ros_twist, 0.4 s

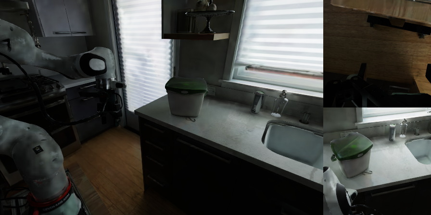R 280 54 147, -18 -24 -96, -22 95 -20, 88. Camera 27 -575 548, 61 66 -44, 73 -68 -1

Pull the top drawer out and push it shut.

twist: {linear: {x: 0.069, y: 0.025, z: -0.047}, angular: {x: -0.21, y: -0.17, z: 0.27}}
gripper: {position: 0.045}
